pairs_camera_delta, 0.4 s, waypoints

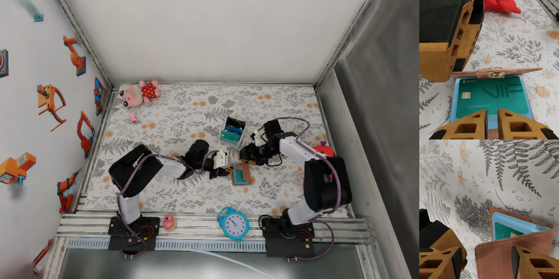R 149 89 952, -65 35 68, 76 35 55, 40. L 93 127 939, 93 21 31, -3 87 -50, 6. Camera 946, -1 -48 -87

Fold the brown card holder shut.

R: position x=-3 y=+2 z=-1 rotation rx=-0.2 ry=-0.6 rz=+0.0 grip=-1 | L: position x=+0 y=+0 z=+0 rotation rx=+0.0 ry=+0.1 rz=-0.1 grip=-1
